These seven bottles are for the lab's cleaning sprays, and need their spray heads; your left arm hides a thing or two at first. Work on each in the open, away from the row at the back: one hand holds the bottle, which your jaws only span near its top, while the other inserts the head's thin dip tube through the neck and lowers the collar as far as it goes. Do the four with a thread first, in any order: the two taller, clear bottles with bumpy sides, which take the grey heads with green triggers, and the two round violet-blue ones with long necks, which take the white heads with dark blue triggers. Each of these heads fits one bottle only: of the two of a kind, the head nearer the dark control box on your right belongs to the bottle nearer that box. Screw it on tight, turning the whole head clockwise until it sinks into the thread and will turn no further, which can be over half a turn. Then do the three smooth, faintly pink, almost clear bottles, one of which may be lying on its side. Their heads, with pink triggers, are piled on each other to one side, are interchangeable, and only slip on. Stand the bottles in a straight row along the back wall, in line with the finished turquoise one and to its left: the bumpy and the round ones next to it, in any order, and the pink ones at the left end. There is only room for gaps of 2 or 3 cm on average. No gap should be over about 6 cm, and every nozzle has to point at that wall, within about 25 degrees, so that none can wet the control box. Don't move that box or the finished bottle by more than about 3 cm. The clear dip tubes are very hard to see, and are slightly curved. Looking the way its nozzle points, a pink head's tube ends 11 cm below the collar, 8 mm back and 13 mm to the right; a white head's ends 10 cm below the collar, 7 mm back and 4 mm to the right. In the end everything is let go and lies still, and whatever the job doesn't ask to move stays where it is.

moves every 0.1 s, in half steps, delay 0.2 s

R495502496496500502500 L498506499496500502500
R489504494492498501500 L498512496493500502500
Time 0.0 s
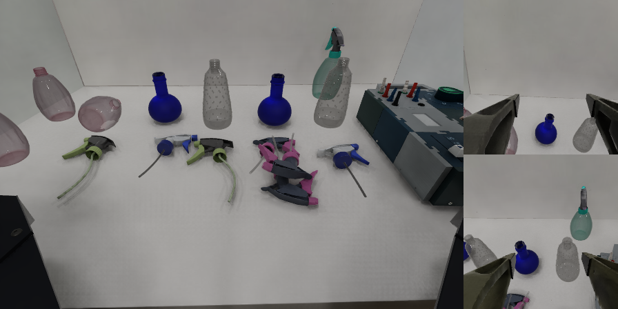C537 R565506352480536591598513516069 L438482342515512598598483487068

R474506488480498503500 L492526491485498506500
R462506484475498504500 L487536488477498510500
R450504480467498498500 L482548484468496513500
R446504479464496491500 L479550482465494514500
R447502480464496485500 L480544483463496512500
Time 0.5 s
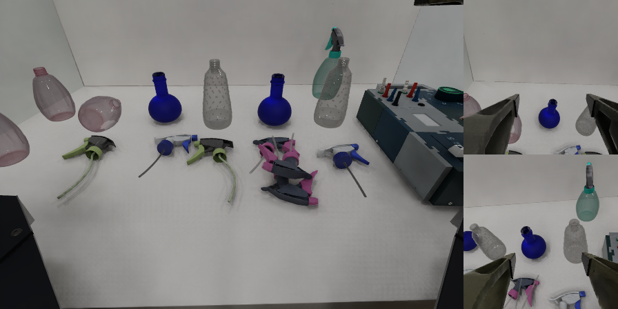C537 R559511348478555581597521512069 L436491340513530595599488491068

R453504482464502485500 L482540484462496511500
R454504481463508482500 L482538487460496510500
R454502481467506480500 L486534489463498510500
R468496489481504486500 L490520493474498508500
R475492494487506488500 L489512494478498506500
